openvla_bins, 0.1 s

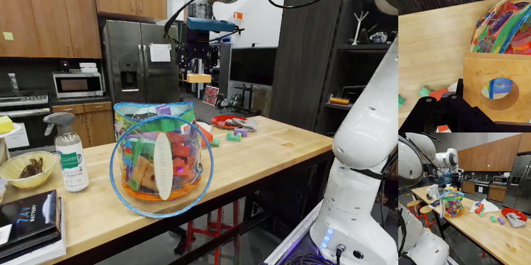R -9 -180 713, -4 94 34, -93 9 -35, 74. Camera 436, 2 -94 -34

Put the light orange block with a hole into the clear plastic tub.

128 128 128 128 128 128 159
